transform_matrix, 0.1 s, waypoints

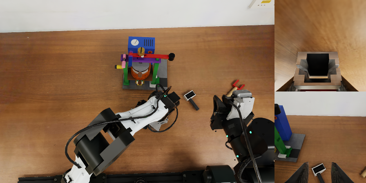R 246 -240 265, 93 3 -37, 3 -100 0, 27. L 263 31 33, 21 45 -87, -91 41 -1, 44. Camera 70 30 787, 37 -2 -93, -3 -100 1
right matrix: 0.369 0.029 0.929 0.246 0.008 -1.000 0.028 -0.240 0.930 -0.003 -0.369 0.265; gripper: 0.027
left matrix: -0.358 -0.910 0.209 0.263 -0.792 0.415 0.448 0.031 -0.495 -0.005 -0.869 0.033; gripper: 0.044

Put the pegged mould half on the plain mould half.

right matrix: 0.362 0.024 0.932 0.246 0.012 -1.000 0.021 -0.240 0.932 0.003 -0.362 0.265
left matrix: -0.370 -0.905 0.210 0.263 -0.788 0.426 0.445 0.031 -0.492 0.000 -0.871 0.029; gripper: 0.000
